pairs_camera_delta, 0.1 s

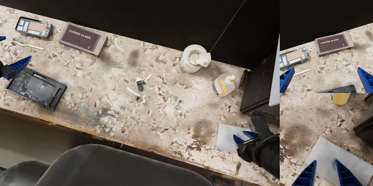R 326 140 791, -15 -18 97, 94 -33 8, 30. L -372 -129 727, 50 -48 72, 80 57 -17, 102. Camera 905, 0 -25 -97

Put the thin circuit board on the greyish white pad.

R: position x=-2 y=-3 z=+7 rotation rx=-0.2 ry=-0.1 rz=+1.5 grip=+1
